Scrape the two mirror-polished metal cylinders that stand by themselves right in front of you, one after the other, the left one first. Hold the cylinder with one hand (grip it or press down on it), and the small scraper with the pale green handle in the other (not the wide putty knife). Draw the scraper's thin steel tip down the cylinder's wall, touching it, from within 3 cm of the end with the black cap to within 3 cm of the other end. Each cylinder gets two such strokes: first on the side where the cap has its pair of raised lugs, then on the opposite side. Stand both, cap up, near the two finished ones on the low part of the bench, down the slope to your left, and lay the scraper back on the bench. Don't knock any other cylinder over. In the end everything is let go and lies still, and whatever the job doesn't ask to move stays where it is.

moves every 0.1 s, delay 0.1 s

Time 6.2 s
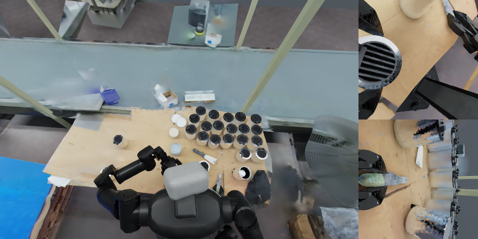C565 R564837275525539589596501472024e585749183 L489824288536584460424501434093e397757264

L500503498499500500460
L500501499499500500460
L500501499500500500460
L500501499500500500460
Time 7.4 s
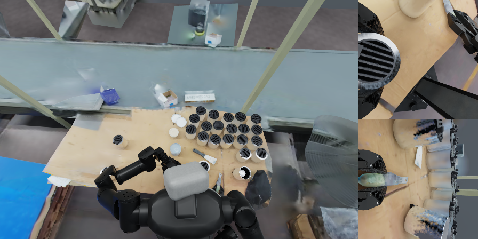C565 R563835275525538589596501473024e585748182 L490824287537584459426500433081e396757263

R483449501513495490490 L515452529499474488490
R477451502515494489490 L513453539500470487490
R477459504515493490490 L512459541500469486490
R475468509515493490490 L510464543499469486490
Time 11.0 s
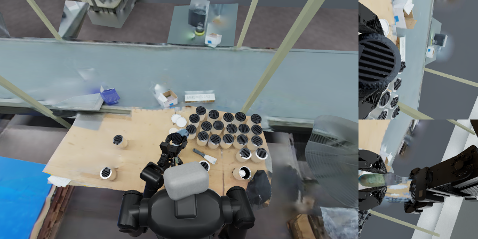C565 R490795316493477597592461497024e559775208 L497779352538527588592477468081e441781220

R499495502
R499494502
R501497501
R501498502e511505513
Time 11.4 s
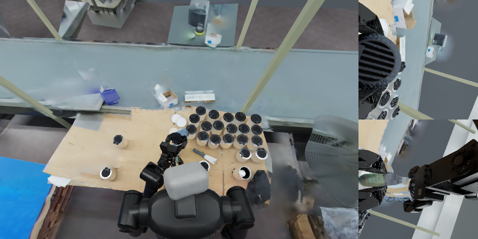C565 R490793317493476597592462497024e563777212 L497779352538527588592477468081e441781220

R502498503e514505516
R499494502
R499495501
R501496502
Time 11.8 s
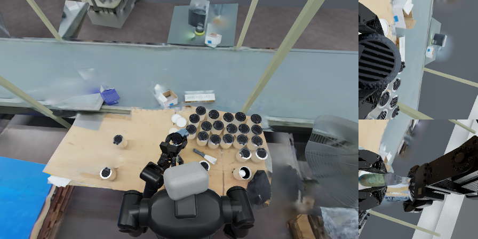C565 R490793318493476597592462497024e566778216 L497779352538527588592477468081e441781220

R502497502e508503512
R502496503e510504514
R500500500500500500490 L500502499
R500500500 L500502499
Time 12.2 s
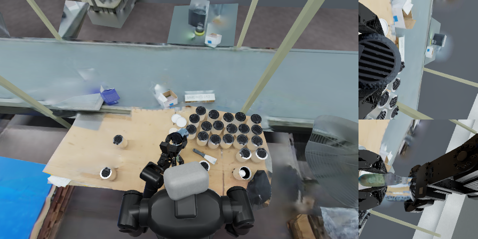C565 R491793318493477597592461498024e568778219 L497778352538526589592477468081e441781220

L500502499
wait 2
R500497500
R499496498
R499496499
R500496501e506501508
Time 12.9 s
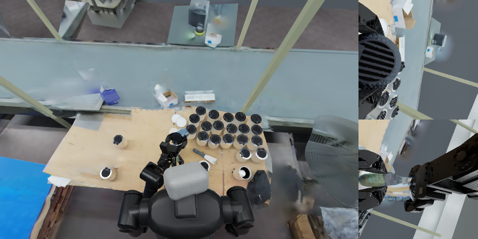C565 R491793318493478597592461497024e569778219 L497779352538527589592476468081e441781220

R501498502e508502511
R501498503
R504502506
R506506508
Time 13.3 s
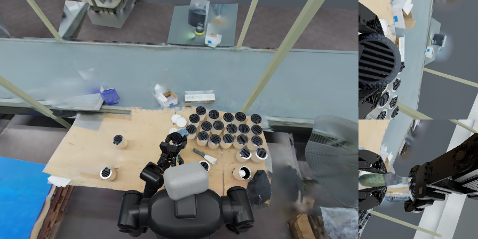C565 R491793318493478597592462498024e570779222 L497779352538526589592477468081e441781220

R509509510
R510510511e507502515
R511511512e507502517
R510510512
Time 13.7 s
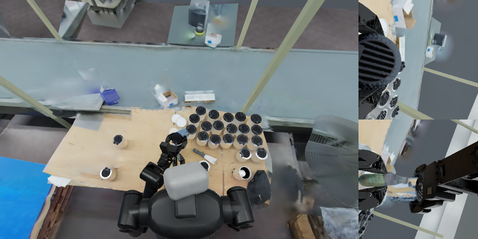C565 R493797321493478597592462498024e571780225 L497779352538527588592476467081e441781220

R509511512
R510512513
R511512513
R511511513
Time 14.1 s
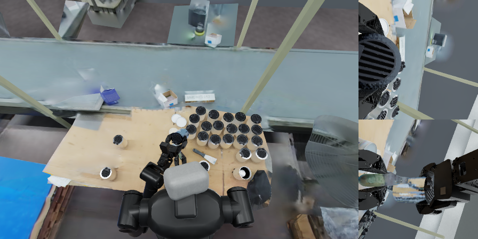C565 R495802325492478597592462498024e571780230 L497779352538527588592476467081e441781220

R511511512
R511511512
R509508510e503501513
R507506509e503500512
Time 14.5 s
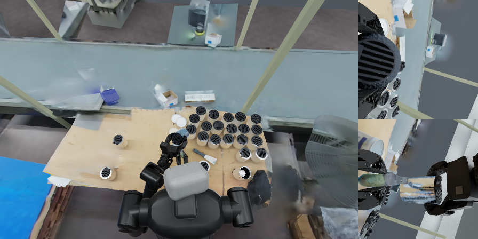C565 R498807329493478597592462498024e571781233 L497779352538527588592476467082e441781220

R504502505
R503500502
R503499501
R503499501
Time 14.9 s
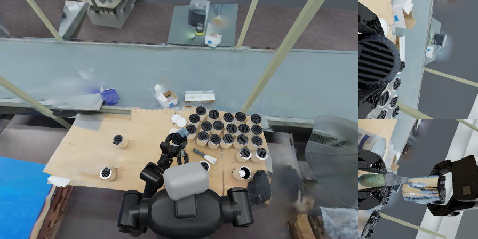C565 R499808331493478597592461498024e572781236 L497779352538527588592476467081e440781220

R503499501
R503499501
R503499501
R502499501
R502499501
R501499501
R498502495499499499490 L494502500501502503490
R495506490498498498490 L488505499502505507490
R487505479490489493490 L468507503505510515490e441492516
R480501471483481488490 L455504507508515520490e423484521
R486491474482476486490 L446504506510516523490
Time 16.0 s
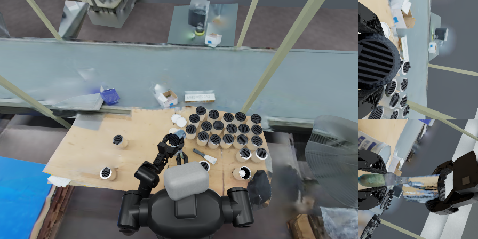C565 R496810326482487598588454510024e579779233 L490782351545530584589490456081e427778222

R491484484483475487490 L447507500508515521490
R498475498485474487490 L451519488504515522490
R499469506487473488490 L454526482503515523490
R498462512489472489490 L464530477501516524490
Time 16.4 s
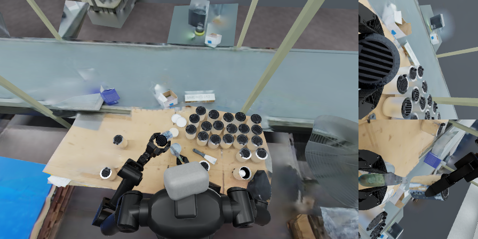C565 R493806321448518584565445552024e602768234 L470787348552538576576520438081e400766223

R494461512490471489490e532473536 L471533475500516524490
R487463509492476491490e514486534 L479529478501515522490e472467504
R482469507493481493490 L483527482501514521490e479473507
R482481502495488496490 L489518488501510515490
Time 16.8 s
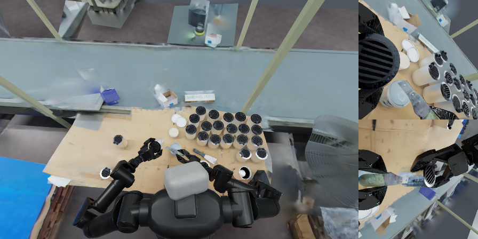C565 R489794323426539555532448579024e613759248 L459800339552556565550541424081e385751223

R488488504499495498490 L492510492501507509490
R493499499 L497504496500504503490
R496501497
R499503497
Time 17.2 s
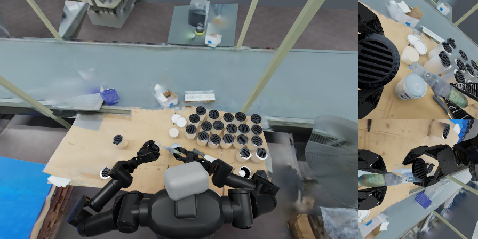C565 R485789325423542549525449582024e611760254 L456804336550562560539546420081e381745224

R499503497 L501498501
R499503497 L501498501
R499503497 L501498501
R499503497 L501498501
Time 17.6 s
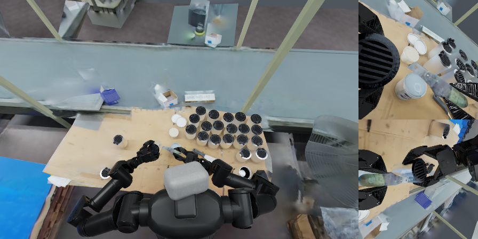C565 R485789324423542549525449583024e611760254 L456804336550562560539546420081e381745224

R499503497
R499502498
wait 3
R498501499500501499490
R497500499500502498490
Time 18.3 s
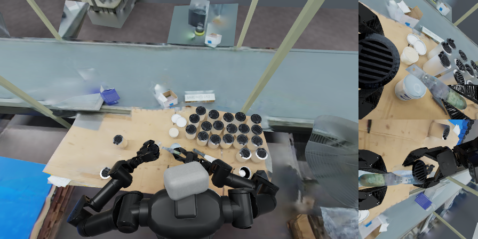C565 R485790324424543549524450583024e610761254 L457804336550562560539546420081e381745224

R494498498501501498490
R494496499501501498490
R495498498501501498490
R494497499
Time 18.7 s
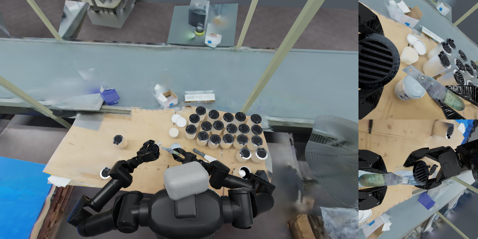C565 R483790323426545551525448582024e607763256 L457804336551562560539546420081e381745224

R494499499
R497499501
R497500501
R496501501
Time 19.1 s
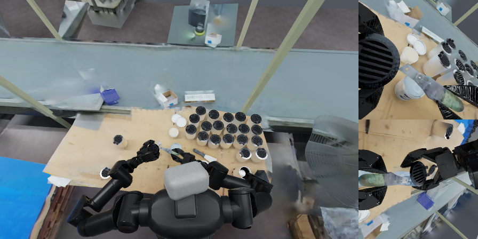C565 R481789323426545551524448582024e606764257 L457804336551562560539546420081e381745224

R497501500
R497501500
R496500500
R496499500
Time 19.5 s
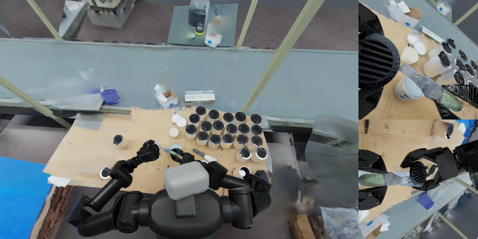C565 R480790323427545551524448582024e605765257 L456804336550562560539546420081e381745224

R500500500
R500500500
hold
hold
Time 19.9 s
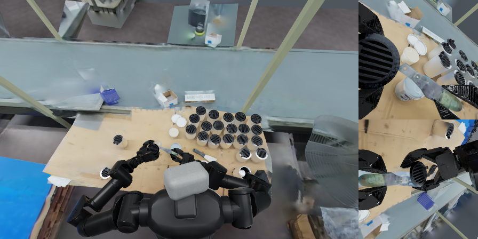C565 R480790323427545551524447581024e604765257 L456804336550562561539547420081e381745224

hold
R499501501
R499503502
R499506504
R499508505
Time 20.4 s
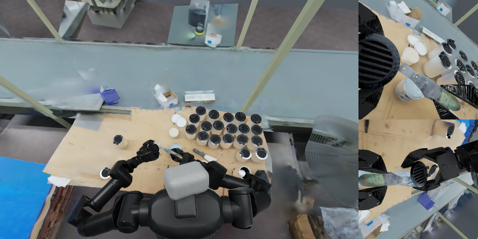C565 R480791324427545551524447581024e604765257 L456804336550562561539547421081e381745224

R499511507
R500513508
R500514509
R500514509 L502500499
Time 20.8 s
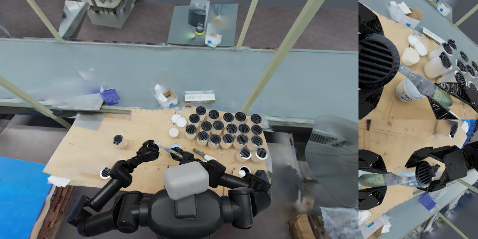C565 R480796327427545551524447581024e604765257 L456804337550562561539547421081e381745224

R499514509 L502500499
R499514509 L502500499
R499514509 L502500498
R499514509 L502500498
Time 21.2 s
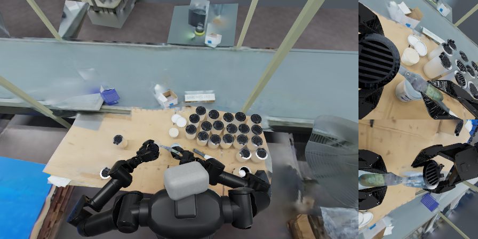C565 R480802330427545551524447582024e603765258 L456804337550562561539547421081e381745224

R499513508
R499512508
R499510506
R499508505e495504498
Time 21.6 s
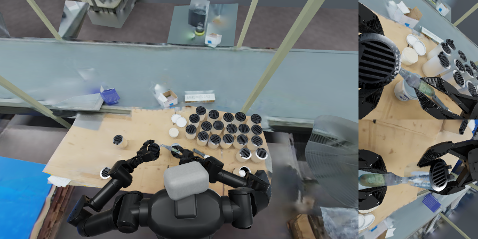C565 R480807333427545551524448582024e602766258 L457803336551561561539547420081e381745224

R499504503e496504497 L498501500
L498501501
hold
hold
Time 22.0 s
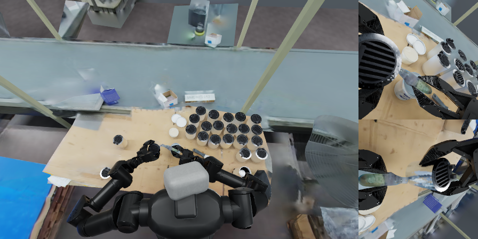C565 R480809334427545551524448582024e601767257 L457803336551561560539546420081e381745224

L498501501
L498501501
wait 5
R505499500 L491503501499498500490
R509499500 L482506502498496499490
R523499501499500499490 L457514504495490498490
R534498502498499499490 L438521505492486497490
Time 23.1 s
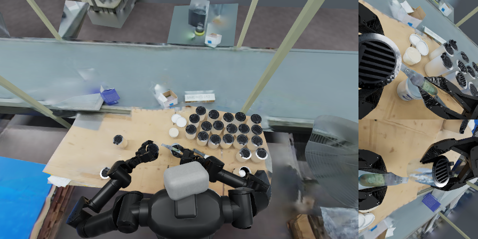C565 R482808334426544550524448582024e603765257 L452805336550562561542544421081e381745222

R541495505497499498490 L427525503490484497490
R542494506497499498490 L427523501489484497490
R541492505498499499490 L427522498490484497490
R542494505497500498490e523477489 L427521497491484497490e508507486
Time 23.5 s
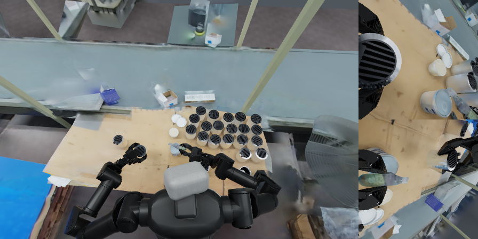C565 R496805336425547547522451584024e613757255 L427815335542568560560529426081e383744216

R542494504496500498490e521477489 L427520496491484497490e508508490
R541492504497499499490 L427517497491484496490
R544493504497500498490 L426512501493484496490
R545495505496501497490 L425511503494484496490
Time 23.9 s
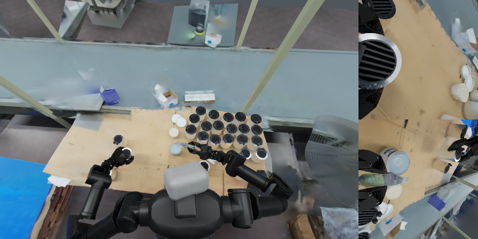C565 R511801337424549543520454587024e622747252 L399823331534574559576515437081e385746213

R545493504496500497490 L426509508494483496490
R546493503496500497490 L426507513495482496490
R550492503496501496490 L429506522497482496490e500510533
R551492503495501496490 L431510526497482496490e501511542
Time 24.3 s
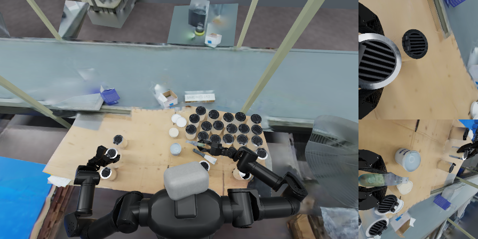C565 R528797339425553540518459589024e630732251 L371827333525576560589506456081e384747220

R551491503495501496490e511456497 L446518528498485497490
R551492503496501496490 L459524527499488498490
R538495502497501497490 L479523517499494498490
R526500502497501497490 L492520508499497499490
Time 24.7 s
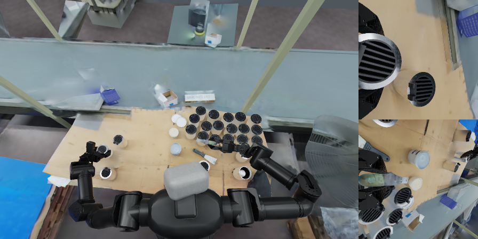C565 R546792340428558537517463591024e634716251 L351835342517577562596501473081e384752235

R511501500 L498510503
R506501501 L499503501
R503501500 L498499501
R502501500 L498499501
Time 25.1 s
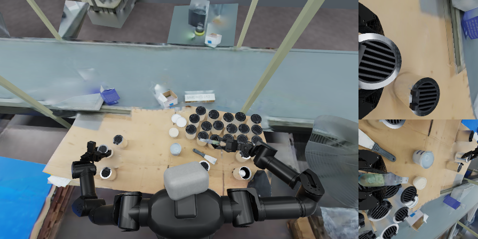C565 R550792341429560536517464592024e634712251 L350839343516577561597500474081e386753240

R502502501
R503502501
R503501501
R503501501
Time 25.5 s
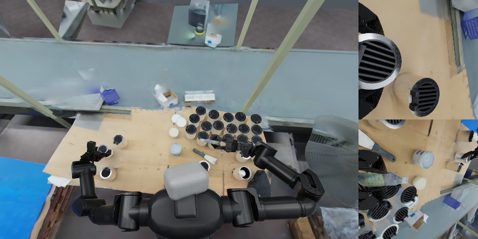C565 R550792341429560536517464592024e634712251 L350839343516577561597500474081e386753240

R503501501
R503501501
R502501501
R502501500
R502501500
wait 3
L500502500
L500505500
L501504500
L503505500
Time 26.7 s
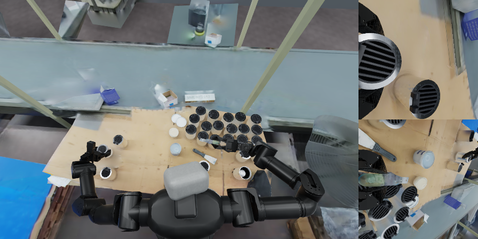C565 R550792341429560536517464592024e634712251 L349840343515577561597501475081e386753240

L502505500
L502506500
L502506499
L503506500
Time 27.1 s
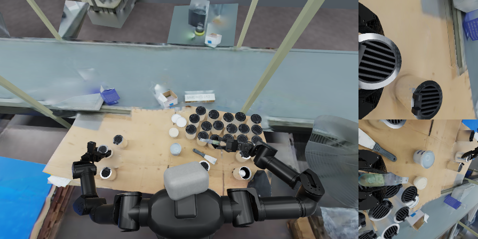C565 R550792341429560536517464592024e634712251 L349841343515577562597501475081e387754241

L503506500
L503506500
L502506500
L502507499
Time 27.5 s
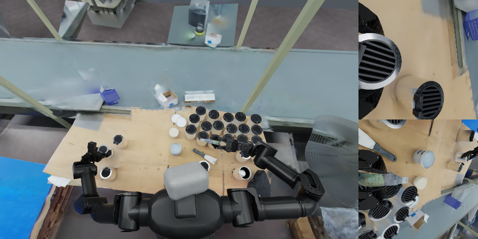C565 R550792341429560536517464592024e634712251 L349843343515577562597501475081e387755242

L503509498
L500500500500500500490
L500500500
hold
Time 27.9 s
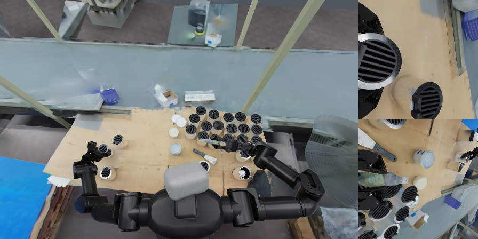C565 R550792341429560536517464592024e634712251 L349843344515576563597501475081e387755243

L501502499
L501502499
L501501499
L502501499
L502502499
L502502499500500500514
L502502499500500500513
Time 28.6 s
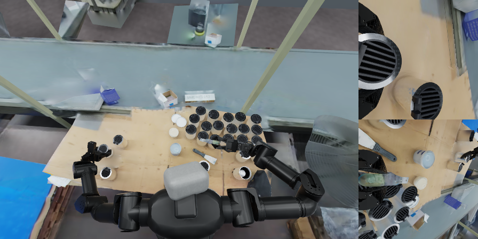C565 R550792341429560536517464592024e634712251 L348843344515577562597501475081e387755243

L502502499500500500511
L502502498500501499506
L500495492
L498488486
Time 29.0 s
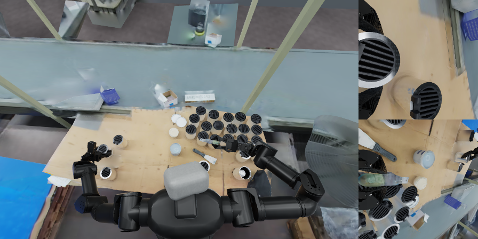C565 R550792341429560536517464592024e634712251 L348842344516576563597501474093e387754242

L494469471
L491454458
L518456466497515500500
L548465482496529499500
